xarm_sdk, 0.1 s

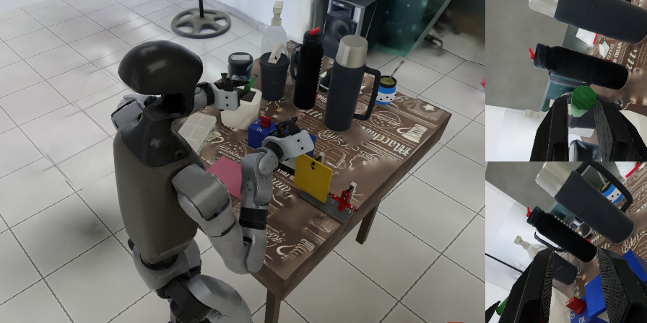R 326 -58 227, 96 29 -1, 16 -56 -81, 29. L 331 145 219, 99 -11 -12, -15 -29 -95, 16. Camera -240 -574 864, 43 56 -71, 79 -61 0
right.set_servo_cartesian([325.5, -57.7, 227.3, -90.4, -36.0, -73.1])
right.set_gripper_position(301)
left.set_servo_cartesian([331.2, 145.0, 219.3, -97.0, -17.5, -94.4])
left.set_gripper_position(170)

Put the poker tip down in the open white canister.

right.set_servo_cartesian([325.6, -57.5, 227.4, -90.4, -36.0, -73.0])
right.set_gripper_position(309)
left.set_servo_cartesian([333.2, 161.7, 227.1, -100.6, -19.5, -88.7])
left.set_gripper_position(0)
